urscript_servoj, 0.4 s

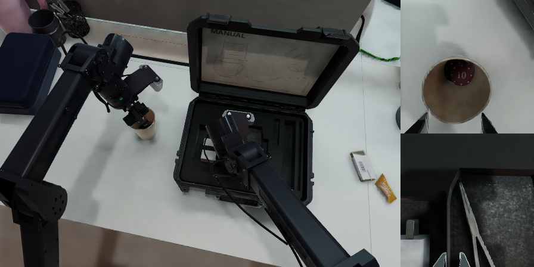R joints 37 122 102 -44 19 31, 443 -39 69, 49 -1 -87, 2 -100 2, 14. L joints -7 128 134 -84 6 32, 468 230 137, 14 -13 -98, -63 -77 1, 44. Camera 146 -7 778, 42 8 -91, 19 -98 0
servoj([0.6517, 2.1305, 1.7784, -0.7640, 0.3341, 0.5455]) # right
rq_move(215) # right
servoj([-0.1246, 2.2313, 2.3364, -1.4635, 0.1033, 0.5566]) # left
rq_move(127) # left

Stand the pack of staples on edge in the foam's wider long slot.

servoj([0.6503, 2.1158, 1.8690, -0.8738, 0.3161, 0.5439]) # right
rq_move(216) # right
rq_move(129) # left
